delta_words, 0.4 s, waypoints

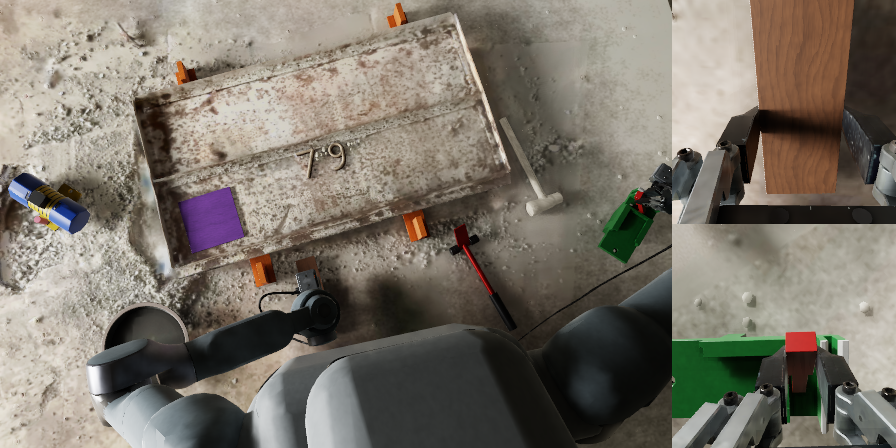R 730 1219 263, -18 98 12, 56 0 83, 19. L -39 1314 -6, 0 100 1, 96 0 28, 50. Camera 1331, 0 99 16, 100 0 0

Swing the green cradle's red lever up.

R left 2 tipaway 0 open 11 L right 0 tipaway 0 close 41
